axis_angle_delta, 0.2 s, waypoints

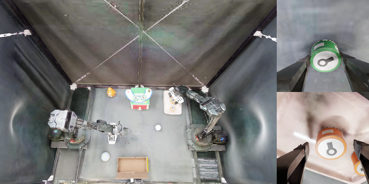R 307 -291 25, 0 0 -100, -86 -51 -1, 64. L 4 196 22, 0 1 -100, -100 -3 0, 42. Camera -212 17 1258, 43 -1 -90, 1 -100 1

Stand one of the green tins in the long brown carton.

right position: 0.5 0.8 3.3; rotation: 0.44 -0.84 0.32 2.0; gripper: 6.5
left position: -0.3 -0.7 3.0; rotation: -0.98 -0.02 0.21 1.7; gripper: 3.2
